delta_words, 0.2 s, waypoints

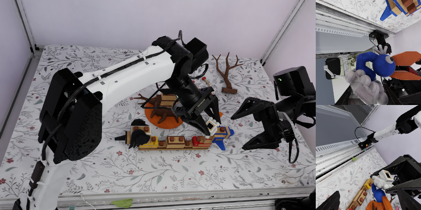R 291 449 304, -87 31 -39, -49 -68 55, 89. L 214 457 322, 70 55 -45, 65 -24 72, 43. Camera 699, 12 77 63, 99 -15 0

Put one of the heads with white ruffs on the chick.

R right 1 down 4 near 2 tipnear 2 ccw 1 open 1 L right 1 tipaway 0 close 13
